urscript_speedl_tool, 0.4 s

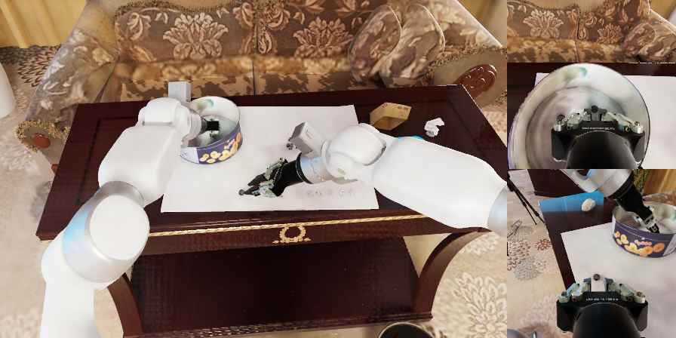R -9 727 573, -67 70 25, 34 0 94, 24. L -102 743 796, 27 69 67, 96 -19 -19, 13. Camera 765, 0 75 66, 100 0 0

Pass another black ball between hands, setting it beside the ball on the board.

speedl(in_tool([0.002, 0.001, 0.000, 0.00, 0.00, 0.00]), a=5) # right
rq_move(195) # right
speedl(in_tool([-0.001, 0.002, 0.002, -0.01, 0.00, 0.00]), a=5) # left
rq_move(255) # left
